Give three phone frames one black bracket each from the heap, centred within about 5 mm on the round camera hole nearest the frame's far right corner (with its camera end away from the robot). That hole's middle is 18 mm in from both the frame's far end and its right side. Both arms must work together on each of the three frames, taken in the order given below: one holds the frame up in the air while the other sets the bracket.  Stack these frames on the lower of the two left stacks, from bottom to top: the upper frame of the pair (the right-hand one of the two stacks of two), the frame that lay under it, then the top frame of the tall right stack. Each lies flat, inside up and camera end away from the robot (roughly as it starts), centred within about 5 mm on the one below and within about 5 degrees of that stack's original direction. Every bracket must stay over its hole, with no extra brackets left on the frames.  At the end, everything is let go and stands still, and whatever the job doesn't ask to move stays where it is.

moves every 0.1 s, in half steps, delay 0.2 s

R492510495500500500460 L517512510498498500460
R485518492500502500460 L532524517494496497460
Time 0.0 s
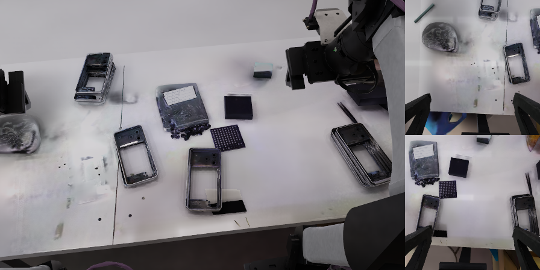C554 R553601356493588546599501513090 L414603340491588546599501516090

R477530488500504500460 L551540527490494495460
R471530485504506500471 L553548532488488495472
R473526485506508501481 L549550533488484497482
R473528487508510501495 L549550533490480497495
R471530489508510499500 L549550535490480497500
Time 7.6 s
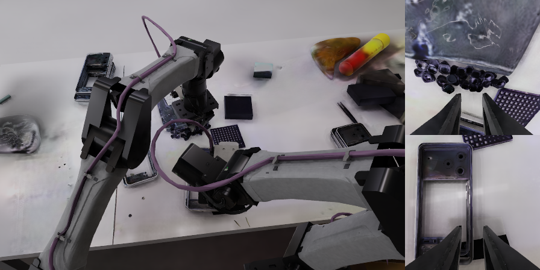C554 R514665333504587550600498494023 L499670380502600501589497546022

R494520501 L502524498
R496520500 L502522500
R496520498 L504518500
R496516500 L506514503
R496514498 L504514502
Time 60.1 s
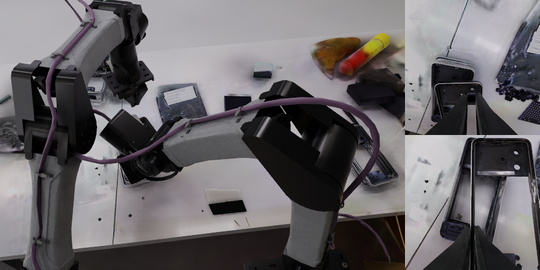C554 R463659348470583547584500555004 L460650384498600502584501554009

R468472517512508505497
R470474517509506507497
R472474515509506507497
R468474515509506507497
R469474513509506507497
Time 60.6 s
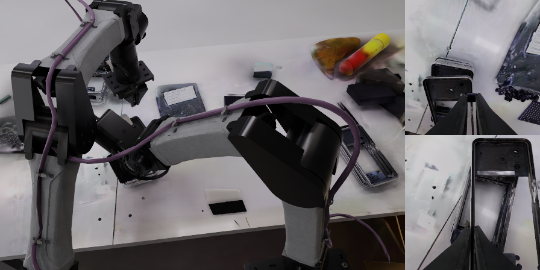C554 R459659349470583548584499555004 L460650384498600502584501554009

R474472513511506507497
R483474512511506507497
R486474515511506507497
R486474515511506507497
R486474515511506507497
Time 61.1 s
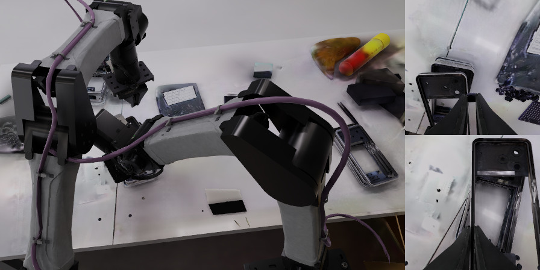C554 R457659349470583547583499555004 L460650384498600502584501554009

R487474513509506507497
R487478511507504507497
R489482509505504507497
R493490505
R498494502
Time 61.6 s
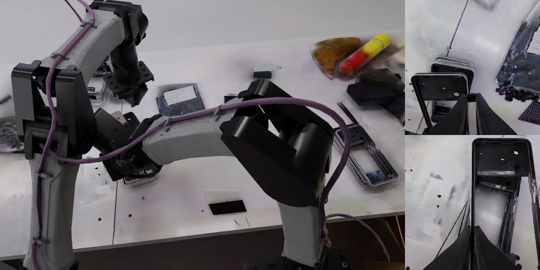C554 R456657350469580552585499553004 L460650384498600502584501554009

R498496500
hold
hold
L491504493
L480508484
L474508481
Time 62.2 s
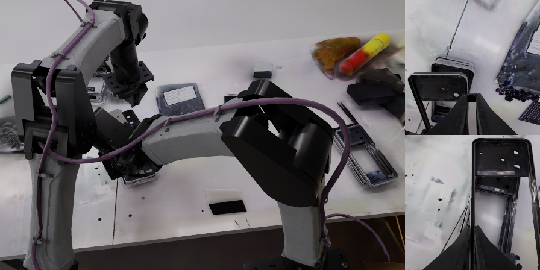C554 R456656350469579552585499552004 L460651383498600501584501554009

L471492491508500499500
L479478506512500499500
L487480511512500499500
L493486511510500499500
L493492505506500499500
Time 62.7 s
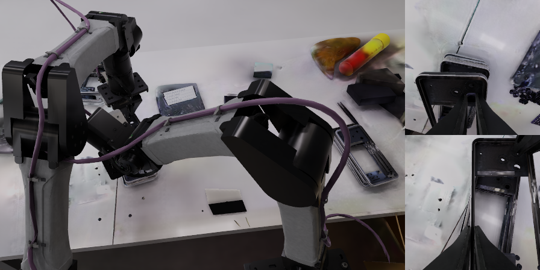C554 R456656350469579552585499552004 L456654379497600499584503554009

L493492505
L495492508506500499500
L495492508506500499500
L493492505506500501500
L493492505
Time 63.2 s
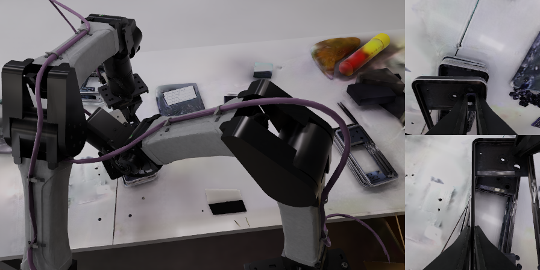C554 R456656350469579552585499552004 L456656379497600499584503554009

L493490505
L493488507506500499500
L493488507506500499500
L495490508506500499500
L495492508
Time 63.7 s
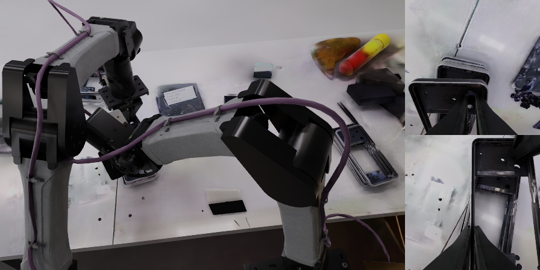C554 R456656350469580552585499552004 L456657379497600499584503554009

L495492508
L495492508
L495490510
R500496502 L495490510
R500496502 L495490510
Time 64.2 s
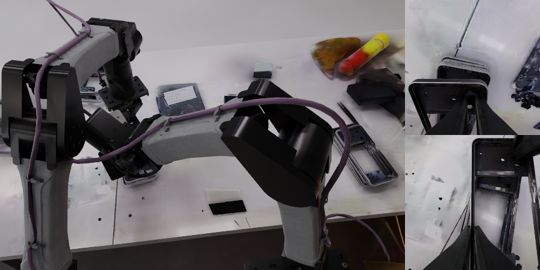C554 R456657350469580552585499552004 L456658379497600500584503554009

R500496502 L495490510
R500496502 L495490508
R500496502 L496490504
L498492500
L500494498
L500498496
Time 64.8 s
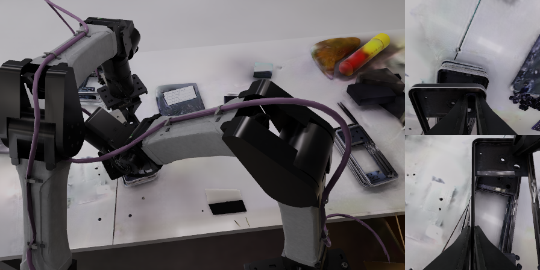C554 R455656350468579552585500552004 L455657380498600502584501554009

R502504500
R502504500
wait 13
L500500500500500502507
L500500500500500502507
L500500500500500500506
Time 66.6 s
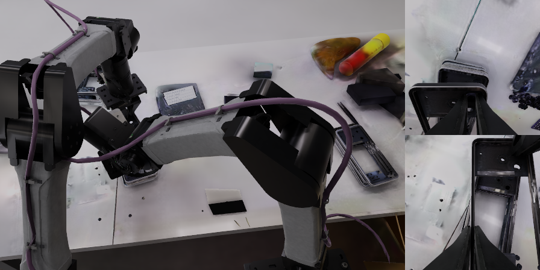C554 R455656350468579552585500552004 L455657380498600502584501554010

hold
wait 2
L500490502500500500507
L500480502500500500507
R494504499498510500497 L502472502
R490504499498522500497 L501466506
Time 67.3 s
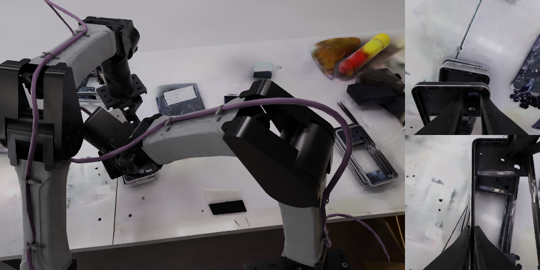C554 R456656350469579553586499552004 L455656379498600501584502554022

R486506499498534500497 L502476504
R492512497496540500497 L502484504
R503524494496532496497 L502492502
R513532493497522494497 L502492504
R515538493499514494497 L501492506
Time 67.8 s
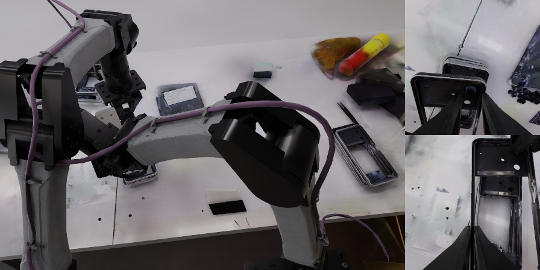C554 R451654350474578557592502539004 L455653379498600501584502554022

R513540495499508494497 L501492508
R512542497499506494497 L501492508
R512544497499504494497 L502496504
R514540497499504494497
R514540497499504494497 L500504498
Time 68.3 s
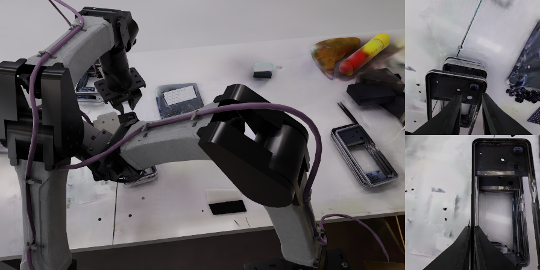C554 R451658350477579558594502535004 L455651380498600503584500554022

R512538497499502494497 L498504500
R512536497499502494497 L498504500
R515534495499502494497 L500504500
R515532495499502494497 L500504500
R515530495499502494497 L500504500
